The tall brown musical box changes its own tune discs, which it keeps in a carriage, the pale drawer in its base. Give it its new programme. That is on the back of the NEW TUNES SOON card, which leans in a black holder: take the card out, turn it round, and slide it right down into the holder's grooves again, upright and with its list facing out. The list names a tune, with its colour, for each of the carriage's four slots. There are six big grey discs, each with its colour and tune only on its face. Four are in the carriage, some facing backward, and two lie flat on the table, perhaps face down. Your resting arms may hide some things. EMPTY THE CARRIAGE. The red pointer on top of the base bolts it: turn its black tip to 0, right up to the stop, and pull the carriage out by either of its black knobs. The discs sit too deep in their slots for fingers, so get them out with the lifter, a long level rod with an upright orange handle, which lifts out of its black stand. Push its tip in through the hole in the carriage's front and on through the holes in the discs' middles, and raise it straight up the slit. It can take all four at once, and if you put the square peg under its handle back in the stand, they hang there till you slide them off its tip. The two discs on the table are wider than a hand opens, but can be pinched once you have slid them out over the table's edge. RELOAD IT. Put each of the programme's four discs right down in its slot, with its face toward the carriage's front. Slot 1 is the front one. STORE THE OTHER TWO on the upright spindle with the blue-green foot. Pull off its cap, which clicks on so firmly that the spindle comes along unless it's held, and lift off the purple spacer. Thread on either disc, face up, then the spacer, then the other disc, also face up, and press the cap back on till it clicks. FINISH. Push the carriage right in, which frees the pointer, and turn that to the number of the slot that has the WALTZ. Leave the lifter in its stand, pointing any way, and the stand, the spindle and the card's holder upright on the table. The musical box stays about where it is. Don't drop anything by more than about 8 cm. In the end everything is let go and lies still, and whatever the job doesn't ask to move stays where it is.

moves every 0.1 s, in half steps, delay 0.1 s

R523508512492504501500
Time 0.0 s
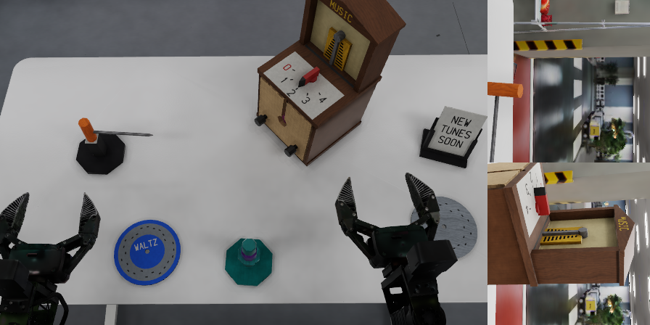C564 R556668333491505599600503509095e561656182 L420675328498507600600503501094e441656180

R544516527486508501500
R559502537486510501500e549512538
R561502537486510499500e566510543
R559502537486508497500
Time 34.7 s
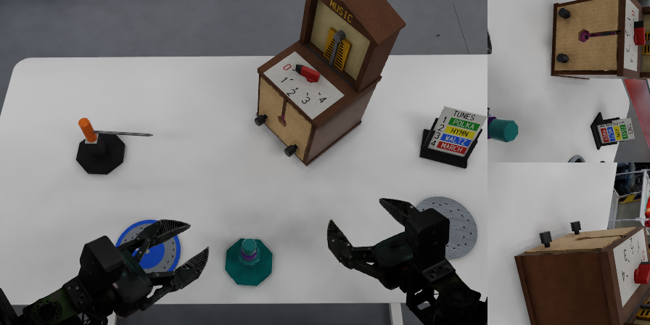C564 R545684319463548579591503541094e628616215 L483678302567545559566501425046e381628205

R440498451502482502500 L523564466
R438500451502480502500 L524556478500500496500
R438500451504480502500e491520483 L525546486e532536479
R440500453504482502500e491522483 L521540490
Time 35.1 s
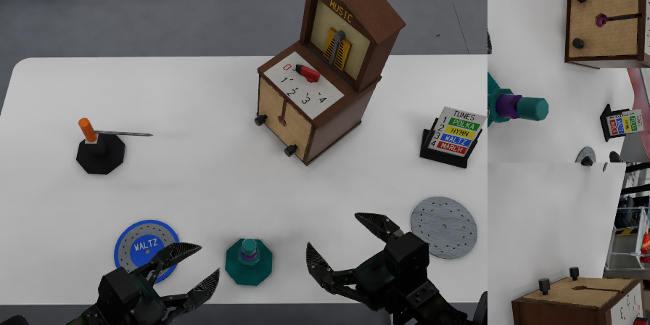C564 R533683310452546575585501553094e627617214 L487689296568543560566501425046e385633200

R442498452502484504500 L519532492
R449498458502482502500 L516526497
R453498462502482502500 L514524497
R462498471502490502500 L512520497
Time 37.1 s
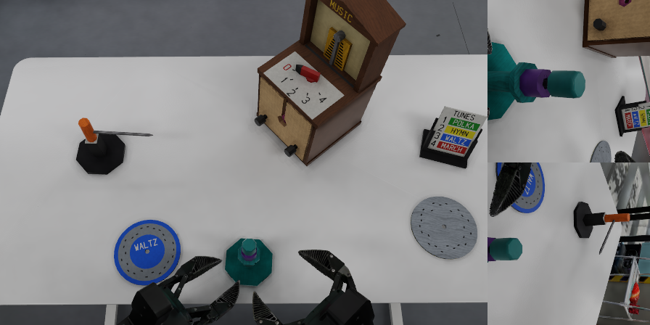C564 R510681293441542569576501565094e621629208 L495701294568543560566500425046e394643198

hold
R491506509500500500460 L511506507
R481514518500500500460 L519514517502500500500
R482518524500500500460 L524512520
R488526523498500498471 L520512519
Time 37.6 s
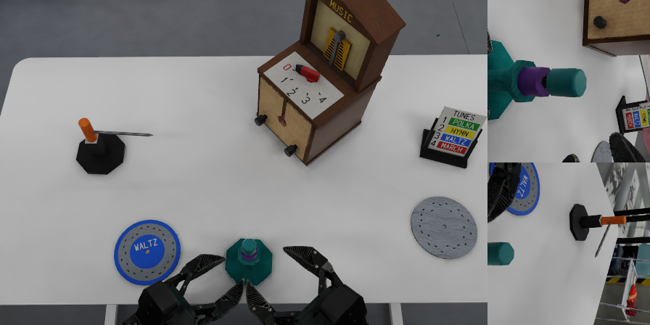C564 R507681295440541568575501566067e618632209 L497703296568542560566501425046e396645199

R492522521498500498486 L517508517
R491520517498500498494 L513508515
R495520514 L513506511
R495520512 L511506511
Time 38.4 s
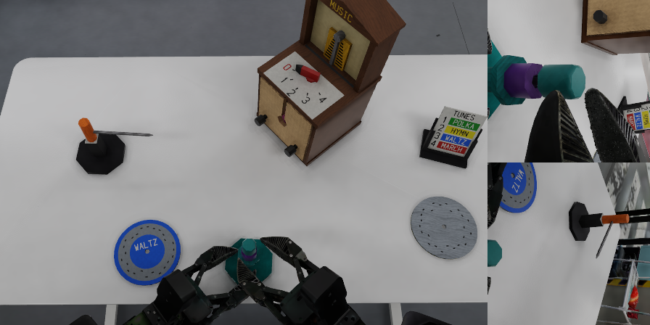C564 R502684300439541568575501566047e613639211 L503706301568542560566501425046e402650202

R497520510 L511506509
R497520512 L511506511
R501516508 L507504507
R504514504
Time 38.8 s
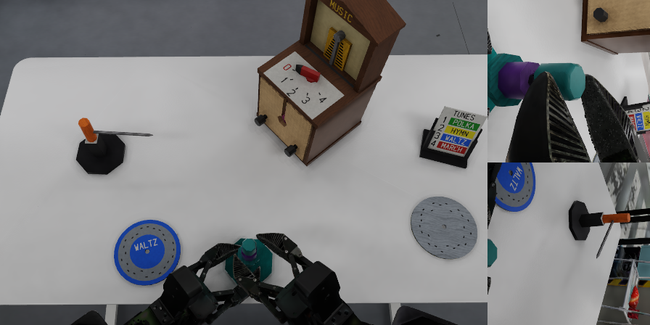C564 R500686302439541568575501566047e611641212 L504707302568542560566501425046e404652203

R506514502
R506514502
R504514502
R502508500
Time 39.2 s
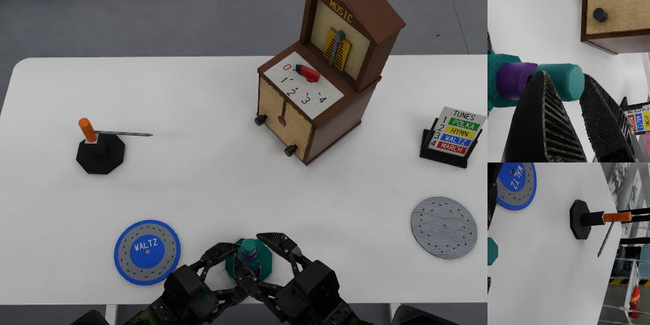C564 R501686302440542568575501566047e611642212 L505707302568542560566501425046e404652203

R502504500
R502504500
hold
hold
hold
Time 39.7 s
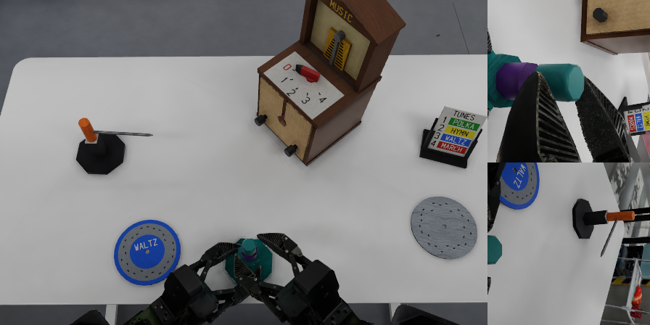C564 R501687302440542568575501566047e610642212 L505707302568542560566501425046e404652203

hold
R500500500500500500460 L500498500500500498460
R500500500500500500460 L500498500500500498460
R500500500500500500462 L498500500500500500462
R500500500500500500478 L500500498500500500479
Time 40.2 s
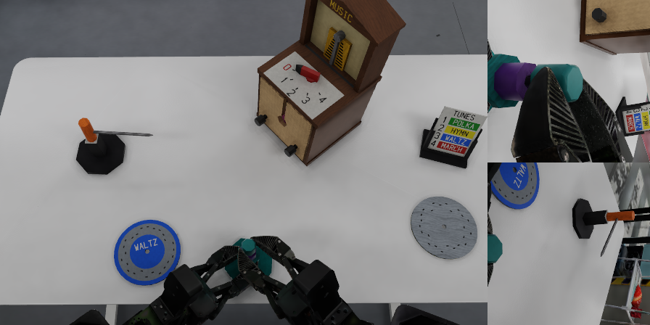C564 R501687302440542568575501566023e610642212 L505707303568542560566500425022e404652203

R500500500500500500478 L500500498500500500479
R500500500500500500478 L500500500500500500479
R500492500
R500482500
R500470500
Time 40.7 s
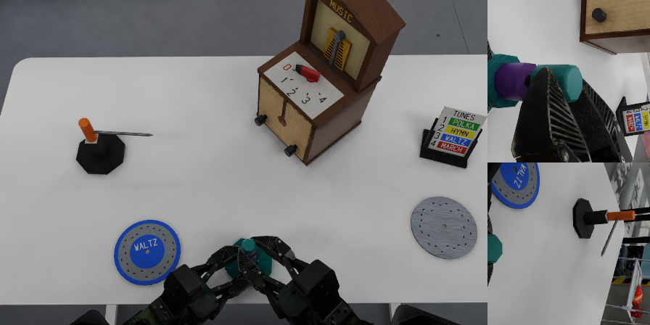C564 R501687302440543568575501566023e611642212 L505707302568542560566500425022e404652203

R498460500
R496460504 L496502502
R494464502 L496502502
R496468502
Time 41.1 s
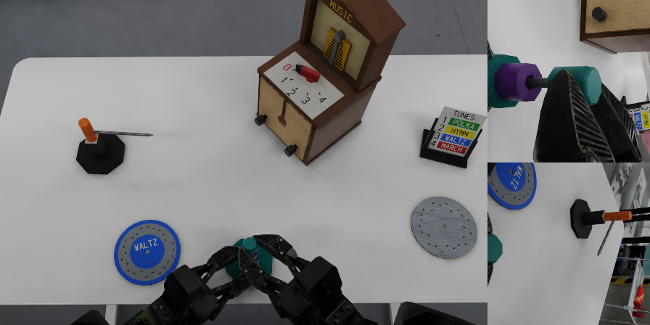C564 R501684302440544567575501566023e612640213 L505707302568542560566500425022e404652203

R496468502
R496470502
R496470502
R494468500
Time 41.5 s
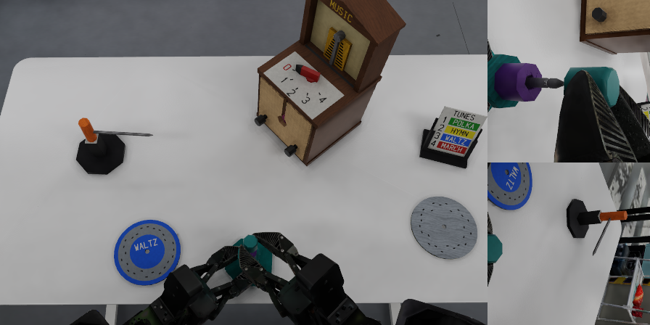C564 R502681302441544567575501566023e612640213 L505707302568542560566500425022e404652203

R496474500
R496480500
R496484502
R494484500
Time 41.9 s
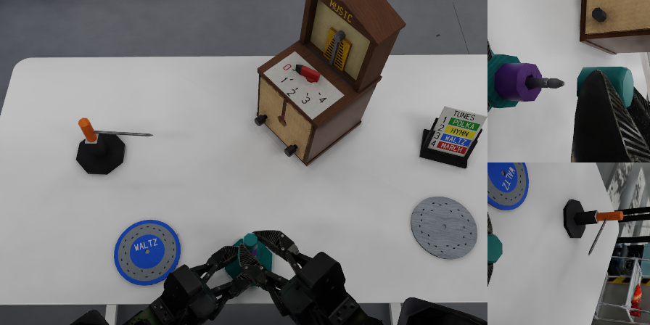C564 R502679302441544568575501566023e612640214 L505707302568542560566500425022e404652203

R494484500
R496490500
R498494500
R498496500
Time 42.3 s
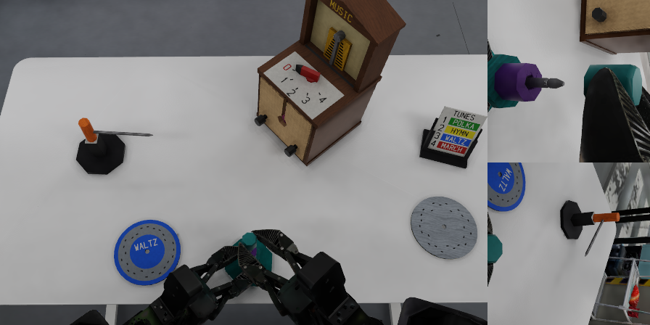C564 R501678302440543568575501566023e612640214 L505707302568542560566500425022e404652203

hold
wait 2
L500500500500500500525
L500500500500500500525
L500500500500500500522
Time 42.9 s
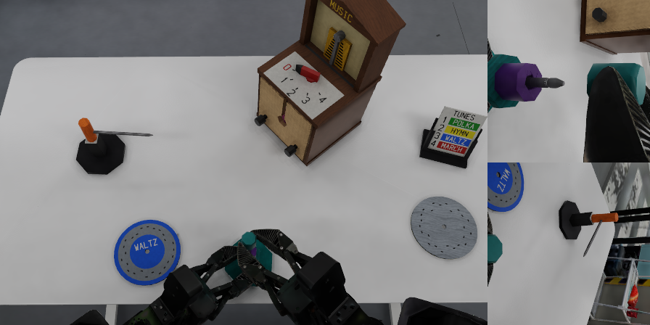C564 R501677302440543568575501566023e612640214 L505707302568542560566500425029e404652203

L500500500500500500511
hold
hold
hold
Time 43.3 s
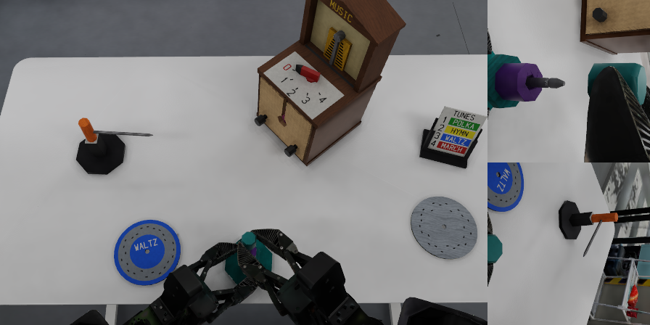C564 R501677302440543568575501566023e612640214 L505707302568542560566500425046e404651203

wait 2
R523498514500512500490 L483484485
R548496526500522500490 L466470471
R554508528498524500490 L465452465
R552522528498522498490 L473442466
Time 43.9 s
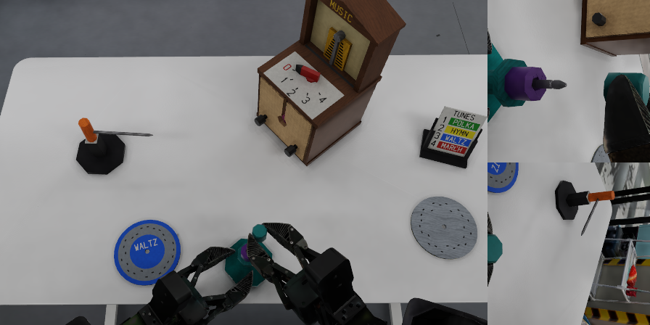C564 R507676306447542574581501558023e613639212 L500704299568542560566501425046e399648201

R538524519498514498490 L484454477
R535532517496514498490 L501452488
R540536519496516498490 L514438495498500502500
R544540519496518498490 L522420498
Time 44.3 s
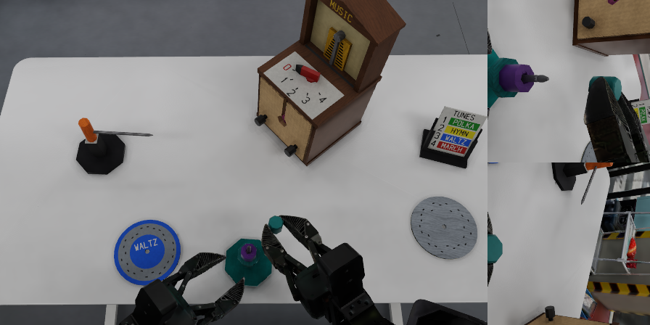C564 R513678310455542579587501549023e612640210 L498695294567543560566500425046e394643199

R550548522496522498490 L528422518500502500500
R554554526496526498490 L531432536498502502500
R537544515496516496490 L521450532
R533544515498516496490 L521464540e533532532
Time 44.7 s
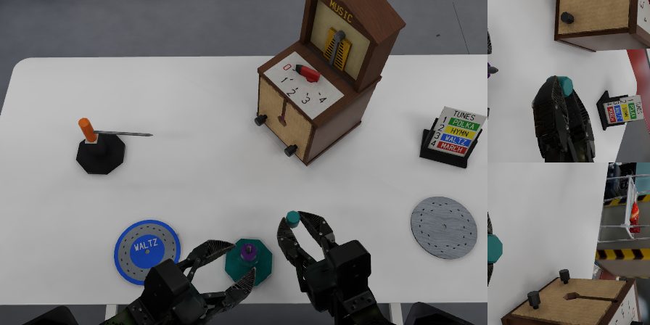C564 R521685314467543584593502536023e609642207 L502682297567546558565500424046e396646204

R544552523498522498490e468524478 L524480552498500502500e546540549
R546568518494524498490 L529476568
R543566515494524498490 L528480572500500502500
R535558513498514498490 L525496568
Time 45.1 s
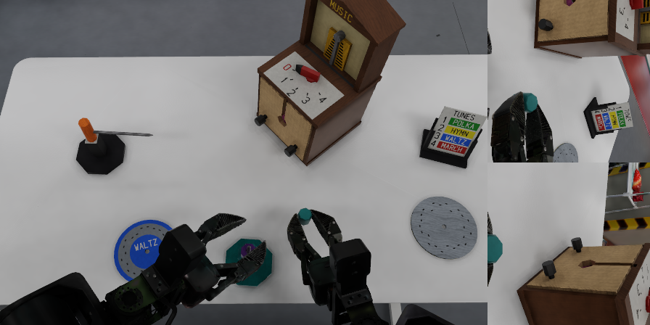C564 R528692318479544587597501523023e604646204 L506679308566548558566500425046e404652213

R529556510 L526496570498502502500
R526552504 L523508566
R522546504 L523510568498500502500
R518542503 L519520565498500504500
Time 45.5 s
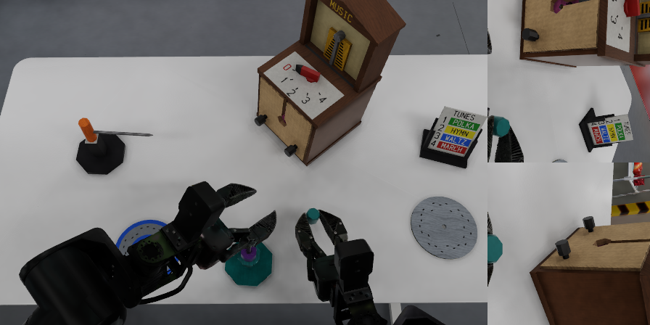C564 R532700321482543588598501519023e602648203 L511680321565550557565500424046e412656227

R514540501 L519522565498502504500
R510534499 L515526561
R506532498 L513526557498502502500
R506530498 L510528547496500504500
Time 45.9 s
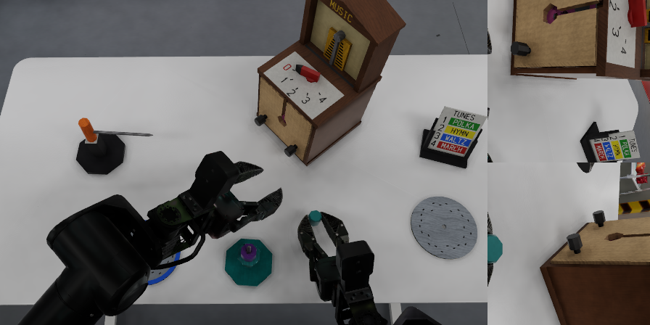C564 R534704322482544588598501519023e601649203 L514686333565553555565500424046e417656237

R506530496 L509522543
R506530496 L511518533498502502500
R506530496 L508518529496502504500
R506530498 L508510527
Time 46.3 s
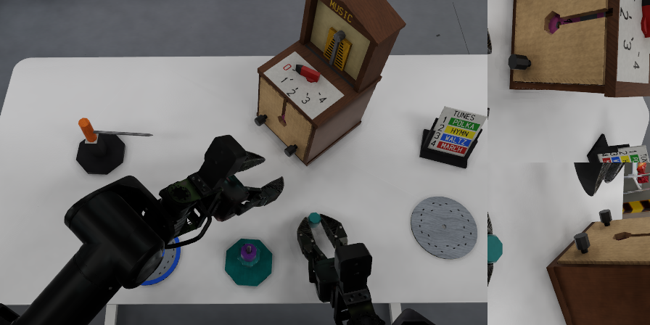C564 R534708321482544588598501519023e600650203 L515691341563556554565500424046e421655243

R506530498 L508508523498500502500
R506524498 L505508518
R506518496 L507506515
R506512496 L505506516
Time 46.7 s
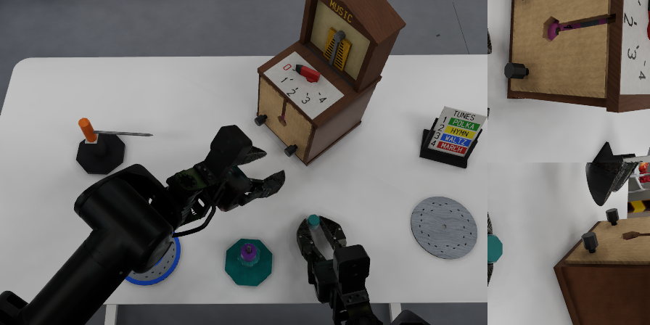C564 R534710322482544588598501519023e599650203 L516694345562557554565500424046e423654247

R506512496 L505504514
R506512496 L507504513
R506512498 L507504513
R506512498 L505502508
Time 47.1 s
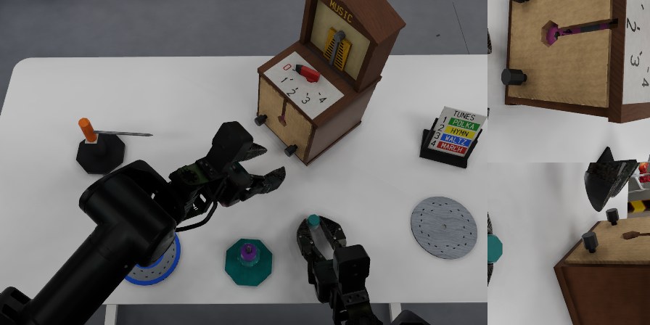C564 R534710322483544588598501519023e599650203 L516695348562557554565500424046e425654248

R502508498 L505500508
R500504498 L507502511
L507500509
L504498504
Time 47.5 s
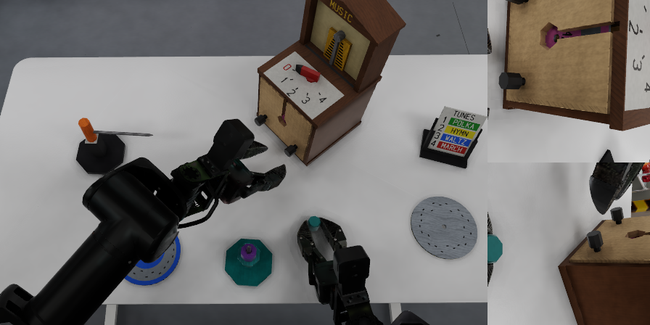C564 R534711321483545588598501519023e599650203 L516697350562557554565500424046e426654249

L504496500
L504496500
L502496500
L502496502
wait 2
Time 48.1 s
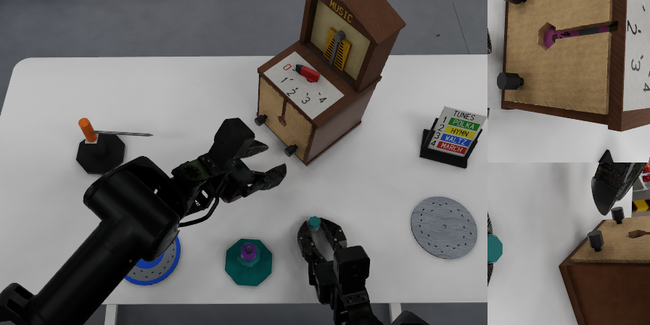C564 R534712321483545588598501519023e599650203 L517696350562557553565500424046e426653250

hold
hold
L509508507500502500492
L517516515500500500492
L519518517498500500493
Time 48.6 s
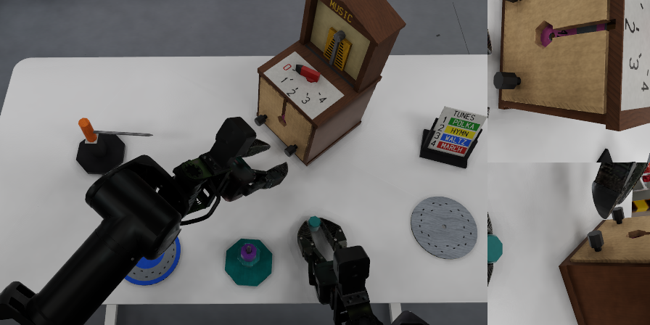C564 R534712321483545588598501519023e599650203 L518697351563557553564500424043e427653251

L517518515
L511514515
L511514511
L511510509e501490516
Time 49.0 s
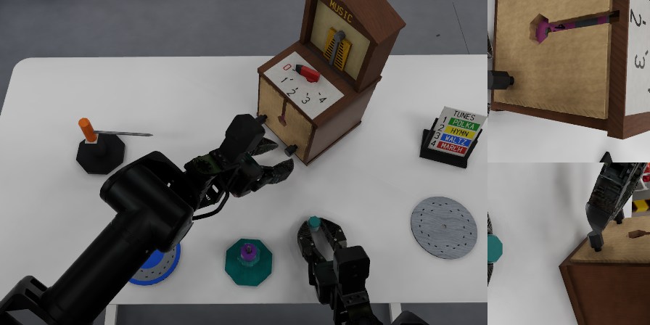C564 R534712321483545588598501519023e599650203 L521700354563557553564500423038e430653253

L509510509e499490518
L505510512
L505510510
L509508507
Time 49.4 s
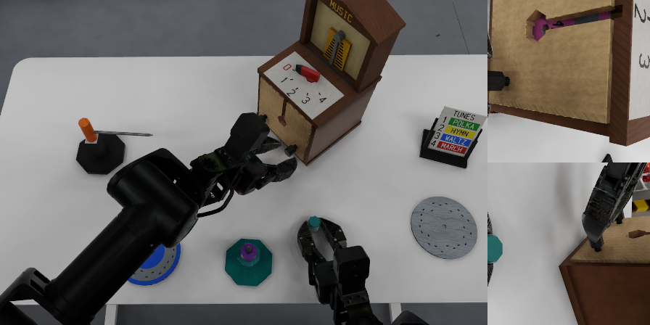C564 R534712321483545588598501519023e599650203 L523702355563557553564500423038e432651256

L507508507
L509510507
L509508507e501490516
L504506506e495490514
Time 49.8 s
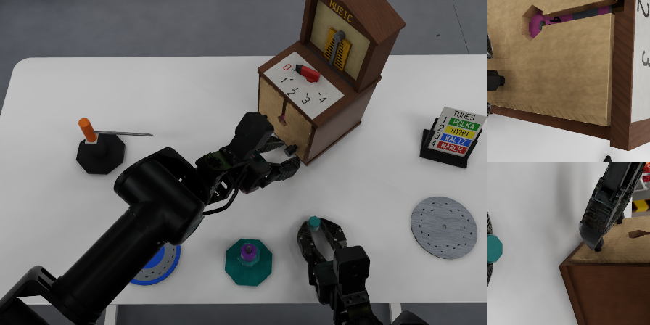C564 R534712321483545588598501519023e599650203 L525703357563557553564499423038e433651257

L496504504
L496502502
hold
hold
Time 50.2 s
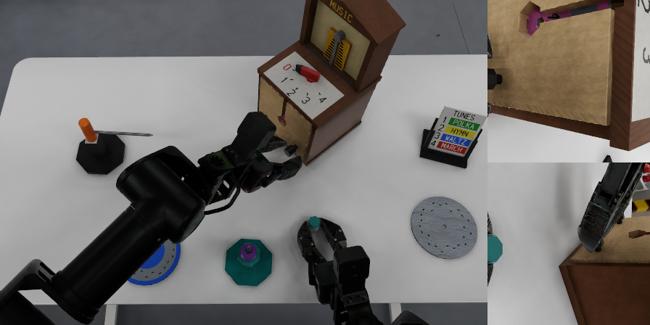C564 R534712321483545588598501519023e599650203 L526704357563557552564500423038e433650258

L498500500500498502462
L498500500500498502462
L502498500500500500471
L500500500500500500483
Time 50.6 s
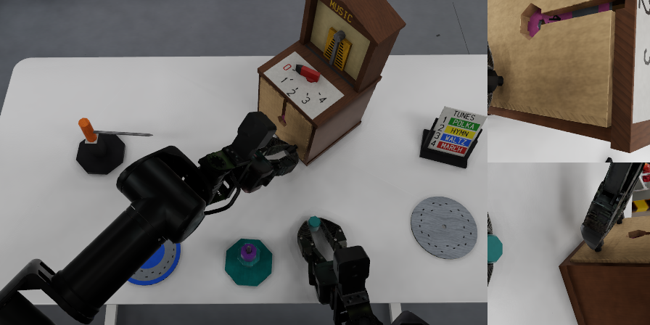C564 R534712321483545588598501519023e599650203 L526704357562558553565500424018e433650258

L500500500500500500483
L500500500500500500483
L489500491
L476500482
L464500471
L457500463
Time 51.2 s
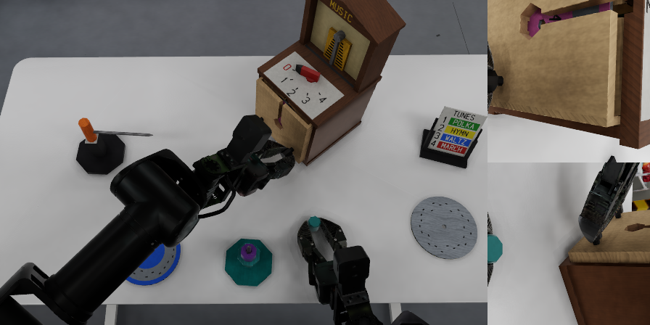C564 R534712321483545588598501519023e599650203 L523704355562558553564500424018e429651256

L455500461
L455500461
L461500467
L466498471
